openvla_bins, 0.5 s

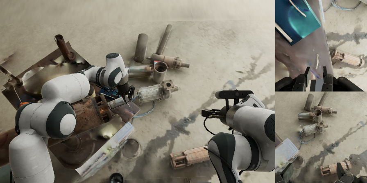R 332 86 819, -4 -2 100, 100 0 4, 89. L -63 59 1207, 18 69 70, 83 -49 27, 30. Camera 1158, 1 -45 -90

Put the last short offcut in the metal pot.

128 128 128 128 128 128 253 129 136 142 127 131 130 86
